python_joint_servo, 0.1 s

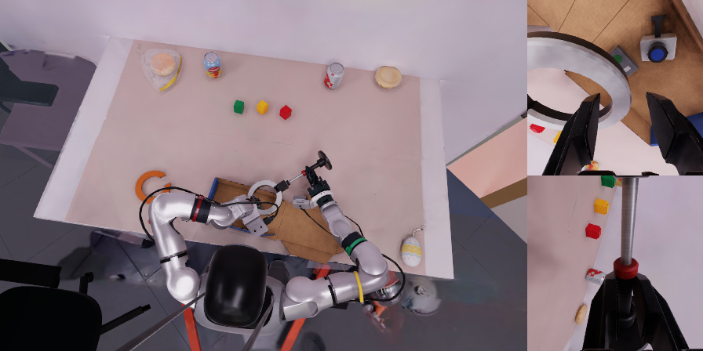R joints -68 -83 85 -13 -13 11 -18, 387 -156 139, 88 45 -17, 3 29 96, 13. L joints -106 46 -91 -32 -9 43 -60, 264 11 92, 29 -13 -95, -56 78 -28, 43. Camera 2 -39 1057, 36 2 -93, 10 -99 2
right.servo_j([-1.188, -1.444, 1.491, -0.223, -0.232, 0.193, -0.307])
right.gripper.move(0.013)
left.servo_j([-1.842, 0.798, -1.582, -0.550, -0.151, 0.750, -1.043])
left.gripper.move(0.043)

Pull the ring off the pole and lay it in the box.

right.gripper.move(0.000)
left.servo_j([-1.825, 0.783, -1.595, -0.536, -0.136, 0.751, -1.023])
left.gripper.move(0.042)
